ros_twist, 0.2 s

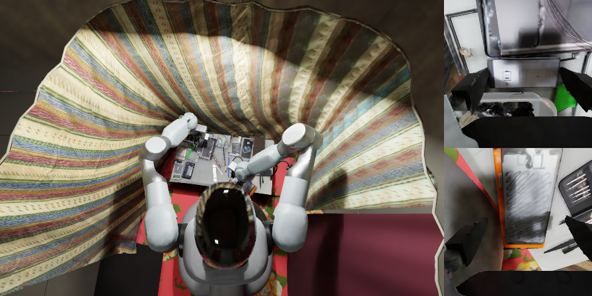R 258 -123 60, -5 -6 -100, 79 -62 0, 92. L 564 151 9, -5 -13 -99, -94 33 1, 86. Camera 65 4 1335, 32 0 -95, -2 -100 -1

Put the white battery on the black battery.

right_twist: {linear: {x: 0.000, y: 0.000, z: 0.000}, angular: {x: 0.00, y: 0.00, z: 0.00}}
right_gripper: {position: 0.092}
left_twist: {linear: {x: 0.001, y: -0.003, z: 0.028}, angular: {x: 0.00, y: 0.00, z: 0.00}}
left_gripper: {position: 0.074}
